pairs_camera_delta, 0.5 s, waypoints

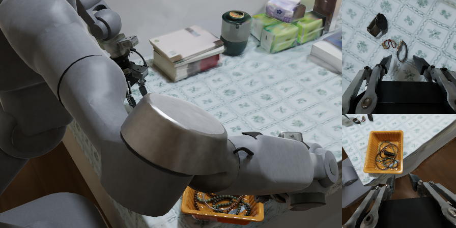R 225 198 998, 0 35 94, 100 0 -1, 40. L -101 -32 1472, 36 84 41, -51 55 -67, 59. Camera 957, 0 -77 -63

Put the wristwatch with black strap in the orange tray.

R: position x=+0 y=+0 z=+0 rotation rx=-0.1 ry=-0.1 rz=-0.1 grip=+1 | L: position x=+14 y=+30 z=+14 rotation rx=-0.2 ry=+0.2 rz=+0.4 grip=-4
